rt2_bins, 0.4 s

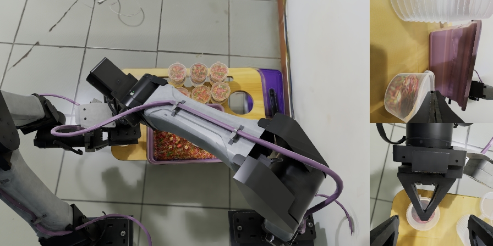R 253 157 111, 3 48 -88, 99 12 10, 66. L 247 158 41, 6 -95 -30, 3 -30 95, 0. Camera 60 1 727, 30 -3 -95, -4 -100 2

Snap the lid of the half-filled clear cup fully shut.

0 128 128 128 128 128 128 65 128 128 128 128 128 128 255
